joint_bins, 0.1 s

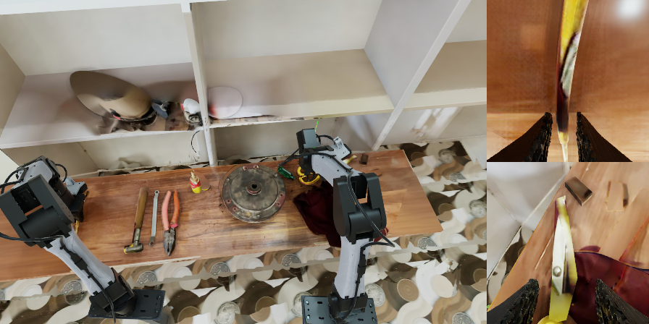R joints 12 118 82 -32 42 63, 461 -332 67, 39 -60 -69, -86 -51 -5, 49. L joints 39 117 83 -66 -5 32, 250 533 21, -18 -4 -98, 12 -99 2, 23. Camera -128 -43 963, 55 2 -83, 4 -100 -1

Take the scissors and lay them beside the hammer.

127 132 128 122 126 127 137 128 128 128 128 128 128 65
